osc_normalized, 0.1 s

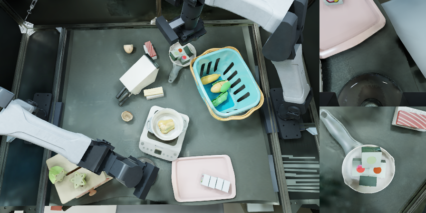R 283 -124 137, 3 7 -100, 85 52 6, 46. L -206 79 31, -28 -52 -81, -89 47 0, 22. Camera -184 0 768, 28 1 -96, -2 -100 -1

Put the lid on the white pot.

[0.000, 0.000, 0.000, 0.000, 0.000, 0.000, -0.27, -0.001, -0.005, 0.054, -0.004, 0.002, 0.000, 0.64]
